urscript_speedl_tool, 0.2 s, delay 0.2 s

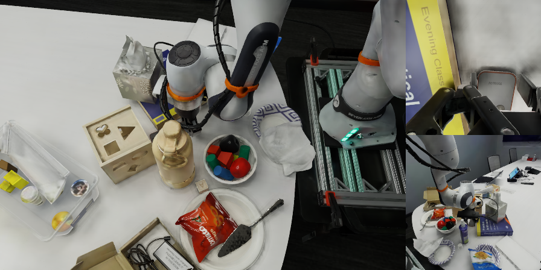R -45 835 461, -1 100 4, 41 4 -91, 54. Camera 848, 0 89 46, 100 0 0

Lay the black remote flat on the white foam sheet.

speedl(in_tool([0.000, 0.000, 0.000, 0.00, 0.00, 0.00]), a=5)
rq_move(114)
